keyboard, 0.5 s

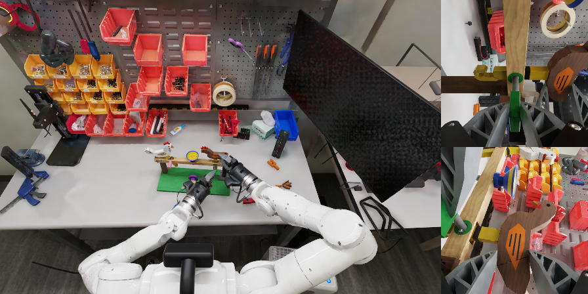R 34 821 596, -67 8 74, -15 -99 -3, 33. L 5 886 550, 55 -3 84, -1 -100 -2, 10. Camera 1046, 3 78 62, 100 -3 0

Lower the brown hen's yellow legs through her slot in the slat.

R> x33 L> d1 r1 w8 x10
